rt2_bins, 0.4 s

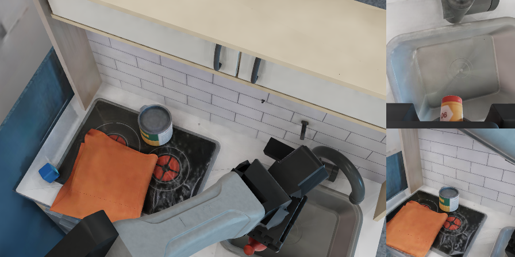R 335 -237 24, 23 -16 -96, -19 -97 12, 30. Camera 116 -203 845, 40 17 -90, 38 -92 0

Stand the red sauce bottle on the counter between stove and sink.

0 128 128 128 129 128 128 186
